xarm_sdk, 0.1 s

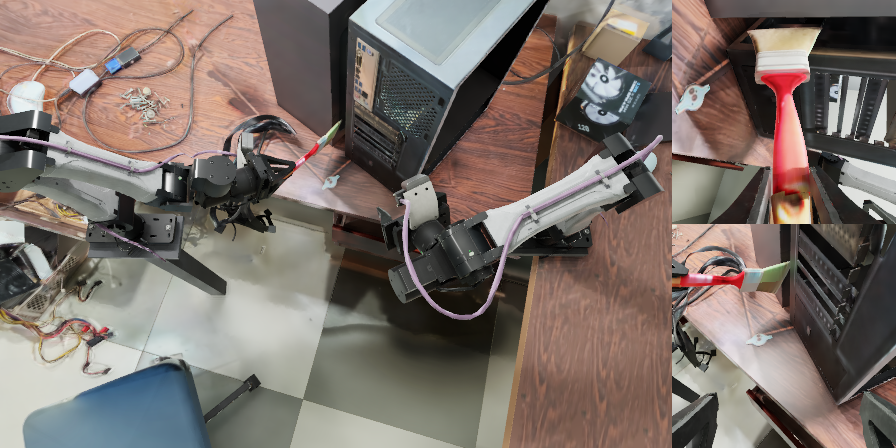R -5 -117 222, 77 39 -51, 46 -89 0, 74. L 98 105 148, 46 -81 -36, 19 -31 93, 19. Camera -287 -6 979, 30 1 -95, 1 -100 -1
right.set_servo_cartesian([-5.4, -116.8, 221.9, 179.8, -59.3, 27.2])
right.set_gripper_position(705)
left.set_servo_cartesian([98.1, 104.5, 148.2, 111.4, 0.5, 29.6])
left.set_gripper_position(179)

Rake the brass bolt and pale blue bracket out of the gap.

right.set_servo_cartesian([-5.2, -116.8, 222.0, 179.8, -59.3, 27.2])
right.set_gripper_position(714)
left.set_servo_cartesian([121.9, 77.0, 145.6, 111.2, -1.4, 27.2])
left.set_gripper_position(0)
